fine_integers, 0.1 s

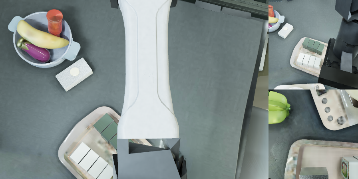R -136 12 66, 9 24 -97, 92 -40 -2, 33. L -38 136 231, -8 -73 -68, -99 11 0, 74. Camera -117 12 700, 7 -26 -96, -97 -26 0
-13581,1222,6598,-24819,-16298,-3120,3258,-3850,13580,23115,16268,-18195,7100,7400

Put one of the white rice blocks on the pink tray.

-13446,195,2298,-25235,-16940,-2556,0,-3849,13591,23090,16273,-18201,7094,7400
